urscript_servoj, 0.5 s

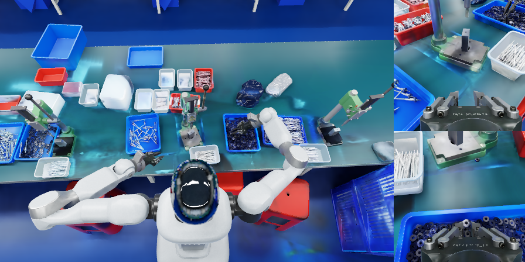R joints -1 41 -53 56 30 5 -69, 551 -276 66, 5 61 -79, 100 -6 1, 13. L joints -41 5 117 -129 -63 15 1, 370 186 137, 53 -53 -67, -71 -71 0, 27. Camera -143 11 1407, 47 -3 -88, -3 -100 2
servoj([-0.0233, 0.7237, -0.9223, 0.9694, 0.5184, 0.0850, -1.2048]) # right
rq_move(222) # right
servoj([-0.7120, 0.0807, 2.0367, -2.2487, -1.0920, 0.2690, 0.0136]) # left
rq_move(187) # left

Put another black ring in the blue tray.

servoj([-0.0459, 0.7264, -0.9258, 0.9243, 0.5185, 0.1292, -1.2069]) # right
rq_move(255) # right
rq_move(185) # left
